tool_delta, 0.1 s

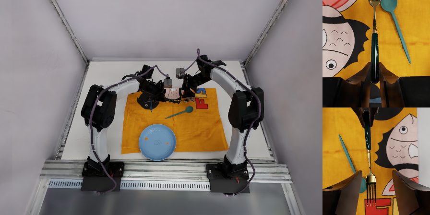R 118 727 508, -73 68 2, 3 -1 100, 54. L 17 772 491, 80 60 -2, 3 -7 -100, 13. Camera 850, 0 87 49, 100 0 0

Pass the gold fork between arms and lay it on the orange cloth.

R492494517502500502501 L526495491499508509487
